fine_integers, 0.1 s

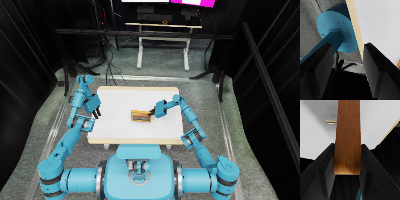R 598 -57 120, -2 78 -62, -97 12 19, 20. L 512 334 219, -47 -29 -83, 87 -29 -39, 32. Camera -182 -21 1433, 57 -2 -82, 0 -100 3
59787,-5720,12022,-15289,19010,9362,2046,51246,33438,21940,-23024,-18313,8811,3193

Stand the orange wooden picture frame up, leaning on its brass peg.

60012,-6846,12093,-14519,19569,9960,0,51289,32858,21810,-23095,-18331,8798,3270
